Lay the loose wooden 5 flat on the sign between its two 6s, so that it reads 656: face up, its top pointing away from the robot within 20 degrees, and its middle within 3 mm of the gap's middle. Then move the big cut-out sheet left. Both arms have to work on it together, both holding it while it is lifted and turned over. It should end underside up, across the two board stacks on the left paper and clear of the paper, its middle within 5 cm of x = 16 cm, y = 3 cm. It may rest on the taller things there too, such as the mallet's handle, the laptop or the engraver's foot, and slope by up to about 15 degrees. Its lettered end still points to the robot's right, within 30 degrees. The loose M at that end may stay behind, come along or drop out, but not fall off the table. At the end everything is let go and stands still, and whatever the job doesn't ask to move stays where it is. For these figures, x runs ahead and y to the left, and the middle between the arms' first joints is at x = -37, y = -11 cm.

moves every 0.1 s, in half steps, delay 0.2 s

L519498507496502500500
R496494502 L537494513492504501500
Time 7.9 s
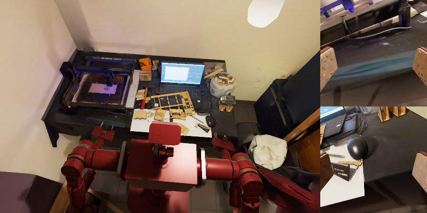C558 R613799374508539592594529480074e605770235 L404797392507537593593531480074e386772256

R496494502 L564488523486510503491
R498498502 L585486531482512503491
R498498502 L605482538478514504488
L620480543474516504490
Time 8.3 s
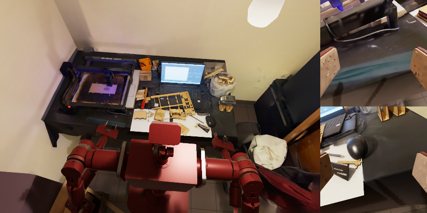C558 R613799374508539592594529480074e605770235 L419796397513549586590530470064e385779273

L624480544474518504487
L626480544474518502489
L611484537478528504490
L597488531480542504493
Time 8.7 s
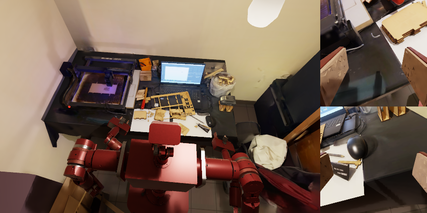C558 R613799374507539592594529480074e605770235 L442794404521564574585525454049e391787300

L580494524482550503494
L572494522484554501495
L566500519484556501494
L564500517484556501495
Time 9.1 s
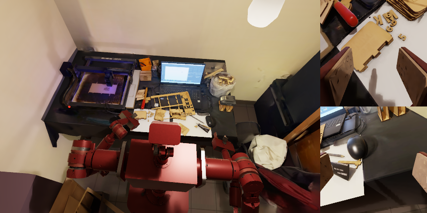C558 R613799374507539592594529480074e605770235 L464794408545575548557516420039e397785330

L555502516482556501494e514458597
L551504514482556503495e519454593
L551508512486544501500
L547516512490534501500
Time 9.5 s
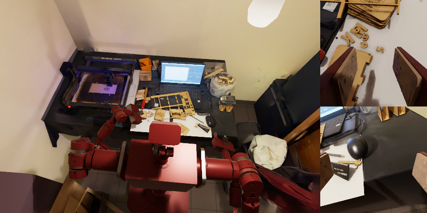C558 R613799374507539592594529480074e605770235 L475797411557580516520505402032e399778347

L533530507494524500495
L520538504496516500495
L510534501496512502500
L506522502498508502500
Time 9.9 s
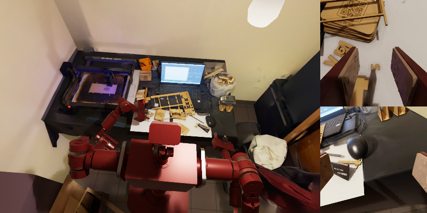C558 R613799374507539592594529480074e605770235 L481804411558581501502500400028e402773355

L502508504
hold
L500498504
hold
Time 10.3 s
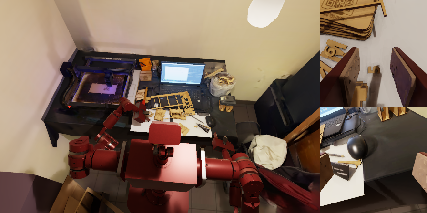C558 R613799374507539592594529480074e605770235 L481806411558581499500499400028e403773355

L498498502
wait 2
L500502502
L500504502
L498504500
L498504500
L498506500500498500500
L498506500
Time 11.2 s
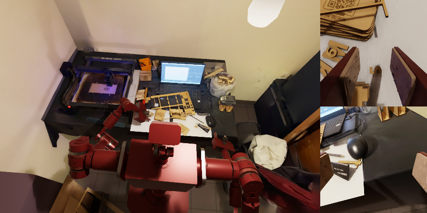C558 R613799374507539592594529480074e605770235 L482806412558581500500500400028e403773355

L498506500
L498506500
L498506500
L500506500
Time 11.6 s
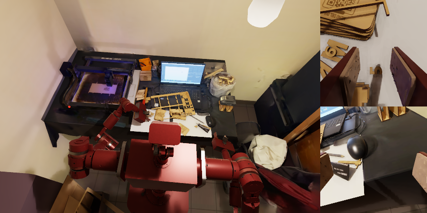C558 R613799374507539592594529480074e605770235 L482807412558581500500500400028e403773355

L500506500
L500506500
L500506500500498498500
L498504500
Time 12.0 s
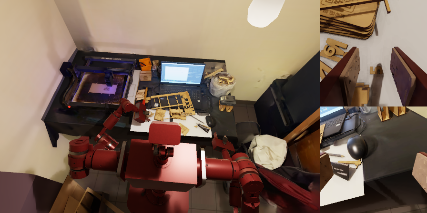C558 R613799374507539592594529480074e605770235 L482808412558581500500500400028e403773355

L498506500
L500506500
L500506500
L500506500
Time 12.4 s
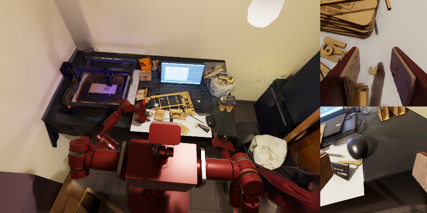C558 R613799374507539592594529480074e605770235 L482810411559581501501500400028e403774354

L500506500
L500506500
L500504500
L500504498
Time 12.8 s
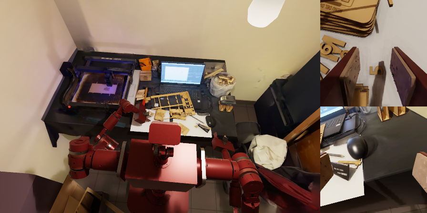C558 R613799374507539592594529480074e605770235 L481811412559581501501500400028e403774354

L500506500
L500506500
L500506500
L500506500
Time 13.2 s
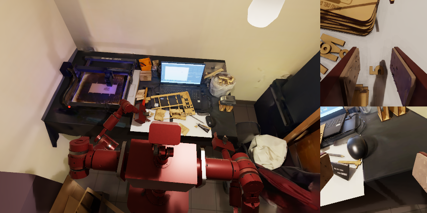C558 R613799374507539592594529480074e605770235 L481811412559581501501500400028e403774353

L500506500
L500506500
L498506500
L498506500
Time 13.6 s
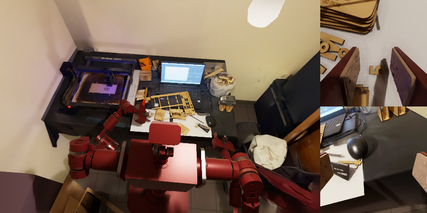C558 R613799374507539592594529480074e605770235 L481813412559581501501500400028e403775353

L500506500
L500504500
L500504498
L500506500
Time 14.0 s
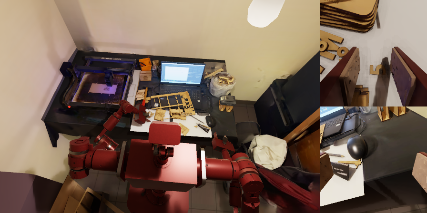C558 R613799374507539592594529480074e605770235 L481813412559581501501500400028e403775353

L500506500
L500504500
L500504500
L500506500
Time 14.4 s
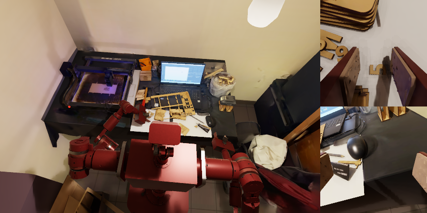C558 R613799374507539592594529480074e605770235 L481814412559581501501500400028e403775352

L500506500
L500504498
L500504498
L500506500
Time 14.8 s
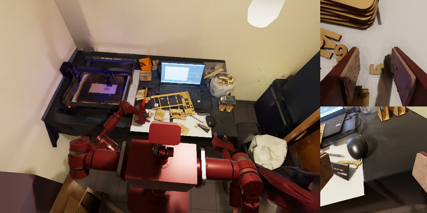C558 R613799374507539592594529480074e605770235 L481815412559581501502500400028e403775352

L500500500
L500500500
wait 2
L500502500500500500490
L500502500500500500490
L496500500500500502488
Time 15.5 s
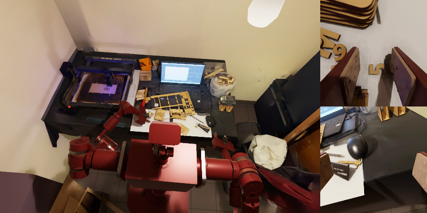C558 R613799374507539592594529480074e605770235 L481815412559581501502500400023e403775352

L498498498500500500491
L498498500500500500495
hold
hold
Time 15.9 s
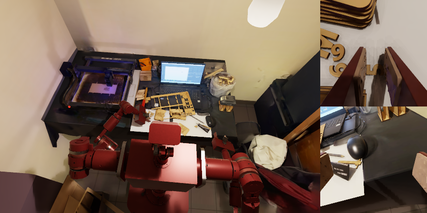C558 R613799374507539592594529480074e605770235 L481815411559581500501499400016e403775353

L500502500500500500506
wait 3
L502484500
L504468500
L516442497
L524422494
L567442481502510500500
L606470466502520500500
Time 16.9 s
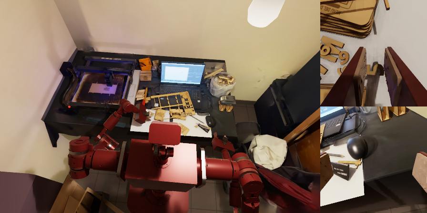C558 R613799374507539592594529480074e605770235 L483805410558581500502499400016e406773355

L621488456500524500500
L621496456500524500500
L623500458500522500500
L623500458500522500500
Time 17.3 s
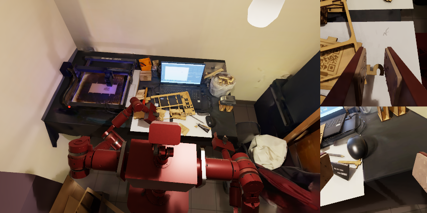C558 R613799374507539592594529480074e605770235 L507801402558581491486500401016e420767360

L623500456500524500500e576446522
L623500454502522500500e578436522
L600508468502516500500
L578516474500514500500
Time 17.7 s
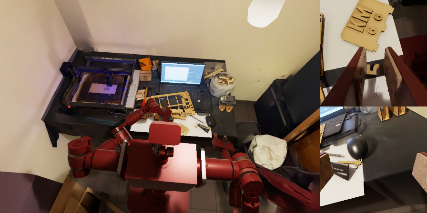C558 R613799374507539592594529480074e605770235 L536802392555581481468500405016e437756364

L549528486500508500500
L526534500
L514528501
L510520501
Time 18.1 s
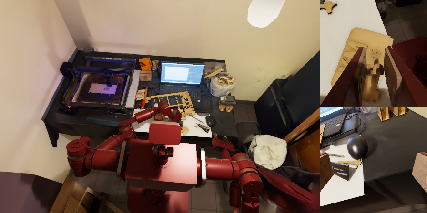C558 R613799374507539592594529480074e605770235 L546808389554581478463500407016e445747366

L504510500
L500500502
hold
hold
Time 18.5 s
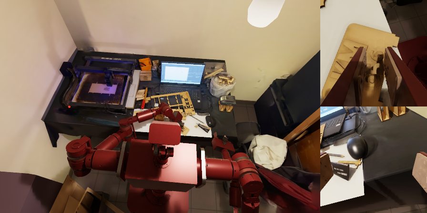C558 R613799374507539592594529480074e605770235 L546810389554581479463500407016e446745367

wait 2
L504504500500492500500
L506508500498486500500
L504512500500492500500
L502512500
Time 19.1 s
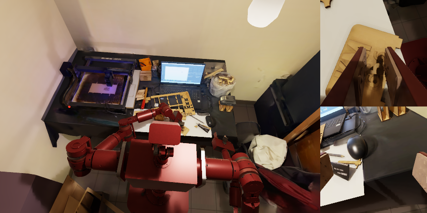C558 R613799374507539592594529480074e605770235 L547811389555581481469499405016e445745367

L500510500e497492508
L500506500e495488510
hold
hold
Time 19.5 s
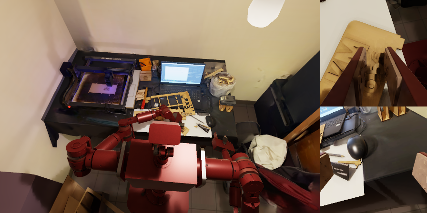C558 R613799374507539592594529480074e605770235 L547813389555581482470499405016e445746368

hold
hold
L500500500500500500514
L500502500500498500508
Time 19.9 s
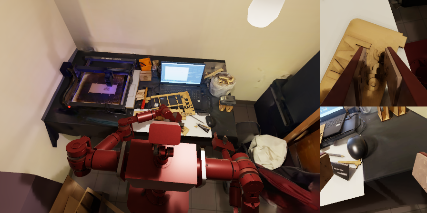C558 R613799374507539592594529480074e605770235 L547813389555581482470499405016e444745368

hold
hold
hold
hold
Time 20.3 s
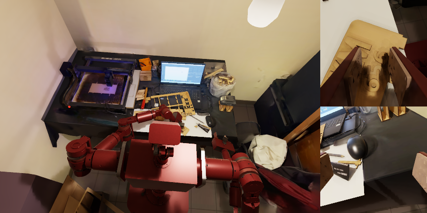C558 R613799374507539592594529480074e605770235 L547813389556581482470499405024e444745368

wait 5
R492500507500494494500 L500488500
R483498513499488488500 L500478500502498500500
R470494526500478478490 L490468505506496502500
R461492535500470470490 L479460510506496504500
R453490544499462462486 L469468514515490507500
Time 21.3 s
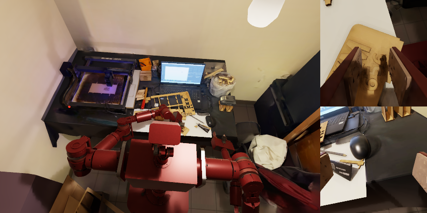C558 R608798378501539592598518491067e612773240 L546808389555582485472501404024e440744371

R446488550501458458489 L465480517521484508500e450480532
R446486552501458458486 L455484520525484508500e448480530
R446488552501458458488 L448484524525484510500
R446488552501458458486e556522602 L442488525525484510500
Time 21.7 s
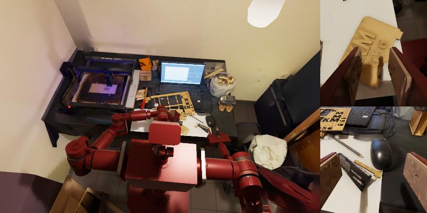C558 R597796388485542590597487522048e626777255 L538803393551586503484514402024e431742376

R446490550501458458489e547518609 L440490525523482510500
R445494546501458458486 L444496522523482510500
R449496544501458458488 L448498522525484508500
R443502547499458458490 L449502520525484508495
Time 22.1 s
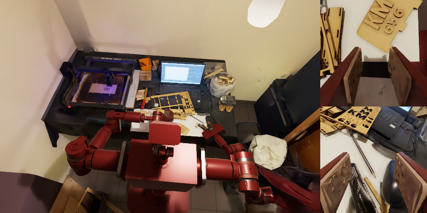C558 R585795398471549582576459551029e636781278 L526801398542587525495530405024e424741378

R437506547499458458493 L449504520523482510495
R433512545501458458494 L451506518523482510500
R431516544501458458500 L451508518523482510500
R429522540499458458495 L449510518523482510495
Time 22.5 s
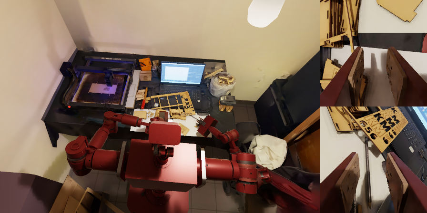C558 R571798407465560571540441570020e637780302 L515802402531584545505546411020e421744378

R431526538499458460500 L449510518523484510495
R440524531501462466500e460490583 L457510515519486509500
R448520526502468470500e459488569 L463508513517486507500e499524486
R461516517498478478500 L473506510512490505500e499522488
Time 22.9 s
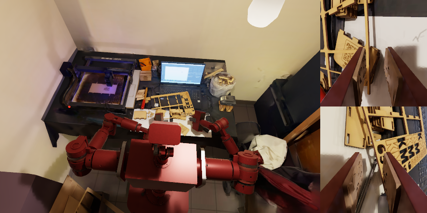C558 R558804414464571560500435576017e631778321 L505804406519577561512559420016e421747376

R475506514499486486500 L482506505508494503500
R489504507501494492500 L492502503
R496500502
hold
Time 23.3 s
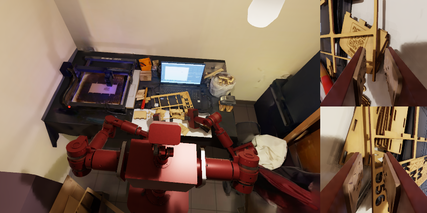C558 R553805417465574557487436576017e627777329 L502805407516574565514564424016e421749375

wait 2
R500502500 L500502502
R500504500 L500502504
L500502504
R498502500 L500504504
R498504500 L500504502
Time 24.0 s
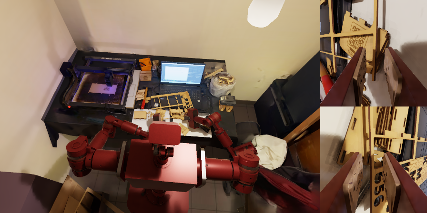C558 R553805417466575557486436575017e627777329 L502805407516574565514564424016e421749374

R498504500498500500500 L500504504
L500504504
L500504502
R498502500 L500504502
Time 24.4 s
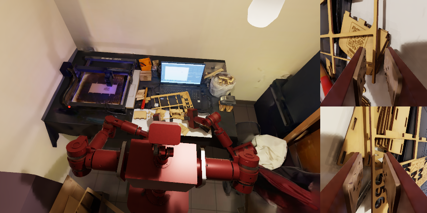C558 R553806417466575557487436576017e627777329 L502806407516574565514564424016e421750374

R498504502 L500504504
R498504504 L500504504
R498506504 L500504504
R498506502 L502504502
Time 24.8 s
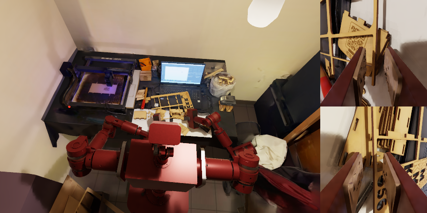C558 R553807417466575556487437576017e626777329 L502806408516574565514564424016e421750374

R498504502 L502502502
R496504504 L500502502
R496504504 L500504504
R498504502 L500504504
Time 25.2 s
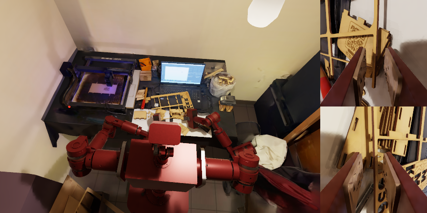C558 R552808417466575556487437576017e626777329 L502807408516574565514564424016e421750374

R498504502 L500504502
R498504504 L500504502
R498504504 L502504504
R498504502 L502502504
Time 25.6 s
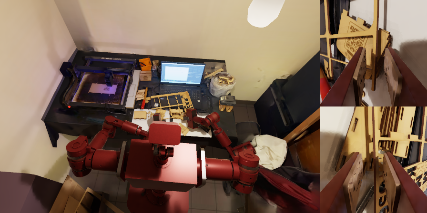C558 R552809418466575556487437576017e626777329 L502808409516574565514564424016e421750374

R498504502 L500502502
R498504502 L500502502
R498502504500498500492 L500504504500500500493
R498504504500498502492 L500504504498500500493
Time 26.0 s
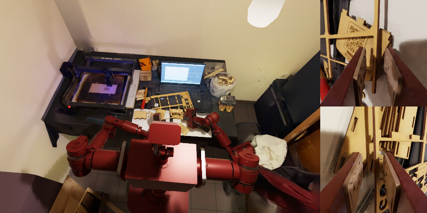C558 R551810419465575556487437576014e625778329 L502808410516574565514564424014e421750374

R498504502 L500504504
R498504502 L502504504
R496504504 L502504504
R496504504 L500504502
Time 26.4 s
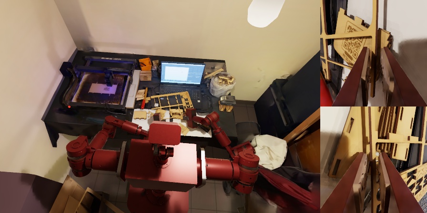C558 R551810419465575556487436576009e625778330 L502809410515575565514563424009e421750374

R498504502 L500504502
R498504502 L500504504
R498504502 L500504504
R498502502500500498492 L500504502500500500492
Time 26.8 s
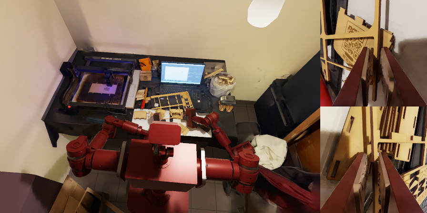C558 R551811420464575556487437576009e625778330 L503810411515575565514563424009e421750374

R498502502500500498492 L500502502500500500492
hold
hold
hold
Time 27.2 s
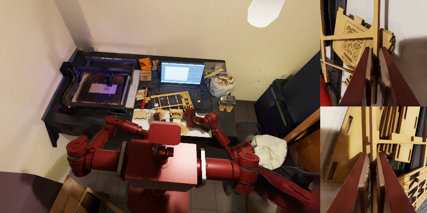C558 R551811420465575556485436576004e624777330 L503810411515575565513563424005e421750374

hold
R500484500 L500484500
R498468500 L500468500
R496442500500502502509 L496444500502498500496
R496424500 L494424500
R494408502514502503500 L492410501486500497497
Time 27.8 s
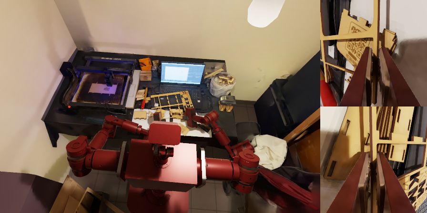C558 R550803420465575556486437576005e624776333 L502802411515575565513563424005e420746377

R492400503529502506500 L492404503471500494497
R490396501539502507500 L492398503461502493497e484450525
R490392501545502509500 L490394499453502492497e488446523
R488394501547498508500 L490396497449502490497
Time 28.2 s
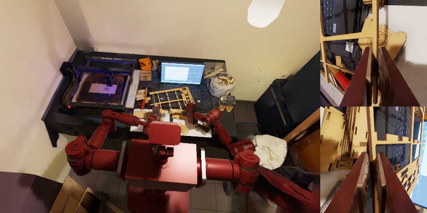C558 R548781421463559572491421560005e625775333 L500782411519587545514543411004e418735382

R488400501547496508500 L490400499449502490497
R488408501545490511500 L490408499449502492497
R486414499545484513500e529508462 L488414497451504492497
R488426499539484511500e523506466 L490428497457504491497
